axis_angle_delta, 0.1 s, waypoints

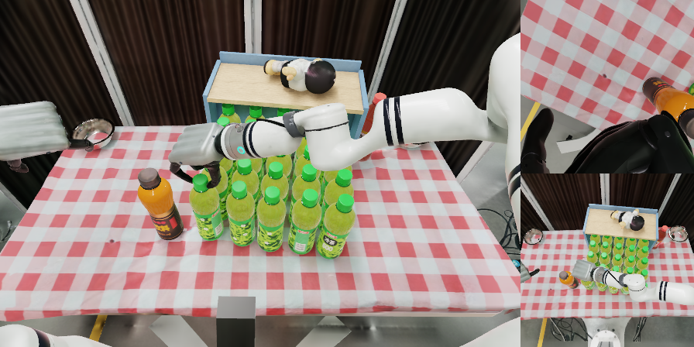R 362 123 213, -37 10 -92, 26 97 0, 29, tips -33 98 110, -52 122 132, -44 85 76, -55 85 60, -71 83 44. L 348 373 290, 7 4 -100, 51 -86 0, 96, tips 36 72 133, 48 156 136, 51 84 90, 60 82 69, 72 87 49. Camera -20 -15 704, 64 3 -76, 5 -100 0

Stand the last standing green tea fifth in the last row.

right position: 0.4 -0.4 -1.2; rotation: 0.16 -0.78 0.60 0.1; gripper: 0.0; thumb: 0.0 0.0 0.0; index: 0.0 -0.1 0.0
left position: 0.0 -0.1 0.0; rotation: 0.14 -0.91 -0.39 0.2; gripper: 10.2; thumb: 0.0 0.0 0.0; index: 0.0 0.0 0.0
